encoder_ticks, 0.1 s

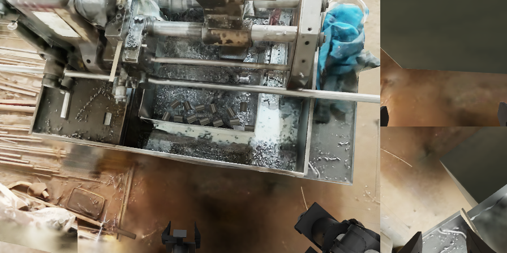R joints -74 -34 65 85 12 3 93, 673 -82 144, 9 17 -98, 64 75 19, 36. L joints -5 8 0 -97 -1 41 -1, 602 295 -204, 78 11 -62, 1 -99 -16, 89. Torso joints -450. Base. Camera 745 50 882, 20 20 -96, 4 -98 -20
1204,1657,2788,3019,2183,2085,3109,36,1992,2141,2054,940,2039,2516,2039,89,-450,0,0,2048

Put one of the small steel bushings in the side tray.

1159,1704,2817,2968,2156,2154,3144,36,1992,2141,2054,940,2039,2516,2039,89,-450,0,0,2048
